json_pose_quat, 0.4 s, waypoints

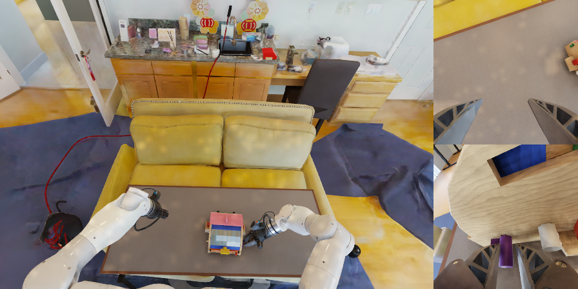R 355 -112 240, -25 71 -66, 93 -2 -37, 17. L 417 326 410, 33 -10 -94, -31 -95 0, 59. Camera -59 54 1451, 67 1 -74, 5 -100 3
{"right": {"position": [0.355, -0.112, 0.240], "rotation": [0.387, -0.697, -0.585, -0.149], "gripper": 0.017}, "left": {"position": [0.417, 0.326, 0.410], "rotation": [0.025, 0.973, -0.153, 0.173], "gripper": 0.059}}

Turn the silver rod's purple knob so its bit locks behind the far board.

{"right": {"position": [0.356, -0.111, 0.242], "rotation": [0.386, -0.696, -0.586, -0.152], "gripper": 0.028}, "left": {"rotation": [0.026, 0.973, -0.153, 0.174], "gripper": 0.060}}
